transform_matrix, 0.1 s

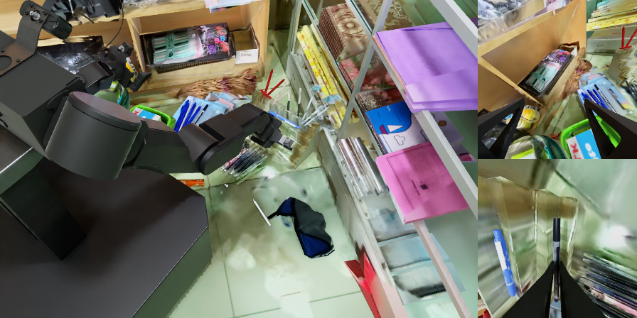R 577 -223 90, 45 -13 -88, -89 2 -46, 9. L 435 230 291, 92 1 -39, -12 -94 -30, 99. Camera -190 -631 1181, 47 34 -81, 59 -81 0
right matrix: -0.079 -0.888 0.453 0.577 -0.991 0.022 -0.130 -0.223 0.106 -0.459 -0.882 0.090; gripper: 0.009
left matrix: 0.373 -0.125 0.920 0.435 -0.328 -0.945 0.005 0.230 0.868 -0.304 -0.393 0.291; gripper: 0.099

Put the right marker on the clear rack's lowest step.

right matrix: -0.079 -0.886 0.458 0.570 -0.992 0.024 -0.126 -0.219 0.100 -0.464 -0.880 0.073; gripper: 0.003
